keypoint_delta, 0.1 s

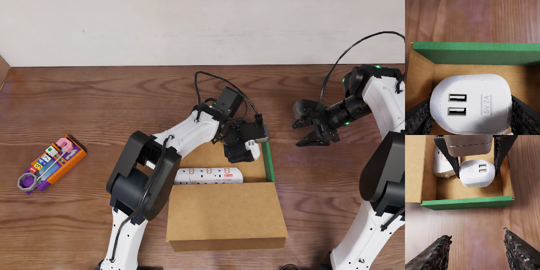R 258 669 381, -64 77 -4, -2 4 100, 50. L 132 755 381, 61 80 1, 4 -2 -100, 66. Camera 818, -1 87 50, 100 1 0

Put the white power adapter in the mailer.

R503496505500502504500499504 L508523498496503544498501461
